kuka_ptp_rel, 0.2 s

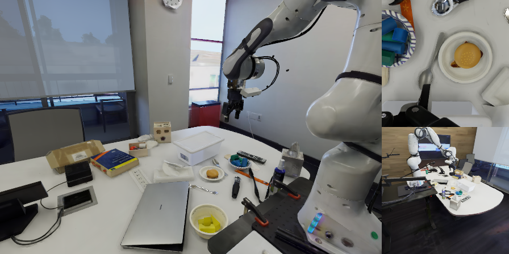R joints -35 6 19 -129 -3 136 -22, 513 -148 360, 0 0 -100, -11 99 0, 88. Camera -87 580 657, 74 -57 -35, -60 -80 3

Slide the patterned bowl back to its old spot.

PTP_REL {A1 -0.05, A2 -0.01, A3 0.06, A4 0.04, A5 0.02, A6 -0.09, A7 0.00}
GRIP(88.0)
